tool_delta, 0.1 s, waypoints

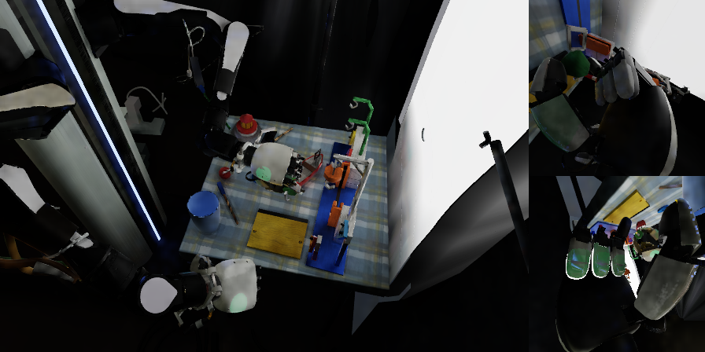R -94 704 300, -16 45 88, -93 -36 1, 47, tips 49 113 70, 59 48 82, 27 85 -4, 45 78 -12, 57 81 -32. L 69 737 520, 30 87 -38, 79 -45 -41, 34, tips 37 -103 73, 40 -46 80, 18 -76 6, 34 -76 -8, 48 -75 -21. Camera 815, 0 79 61, 100 0 0

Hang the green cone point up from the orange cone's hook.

R500500501500500499506t500498500i500502500r500500500 L491519500493516532486t500500500
